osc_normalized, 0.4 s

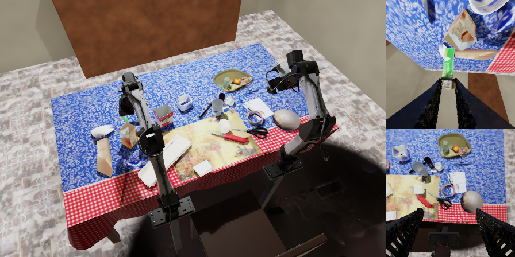R 271 -355 324, 48 1 -88, 0 -100 -1, 94. L 480 384 243, 29 44 -85, -95 26 -19, 26. Camera -420 383 1233, 55 -23 -80, -39 -92 0

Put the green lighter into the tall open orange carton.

[0.000, 0.000, 0.000, 0.000, 0.000, 0.000, -1.00, -0.006, -0.004, -0.072, -0.007, 0.037, 0.002, 0.54]
